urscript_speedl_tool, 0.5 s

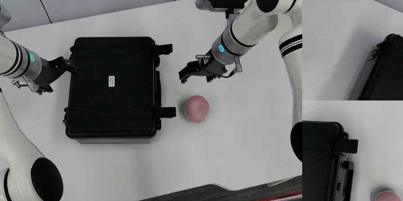R 110 675 344, -25 96 8, 96 24 17, 61. L -201 630 316, 13 95 29, 81 -27 51, 61. Camera 842, 0 92 39, 100 0 0

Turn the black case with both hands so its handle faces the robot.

speedl(in_tool([-0.017, -0.047, 0.015, 0.01, 0.01, 0.28]), a=5) # right
rq_move(0) # right
speedl(in_tool([0.060, -0.022, 0.056, 0.08, 0.24, -1.35]), a=5) # left
rq_move(0) # left
